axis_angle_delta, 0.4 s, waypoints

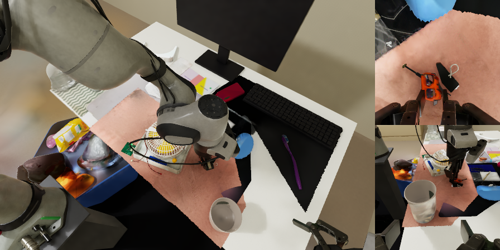R 351 -328 175, 7 82 -57, 100 -9 0, 88. L 456 -31 17, 1 -1 -100, -63 -78 0, 29. Camera 208 -137 715, 42 30 -86, 58 -81 0

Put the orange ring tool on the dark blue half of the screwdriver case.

right position: 0.0 0.0 0.0
left position: -0.4 0.4 3.5; rotation: 0.30 0.93 -0.20 0.9; gripper: 0.0
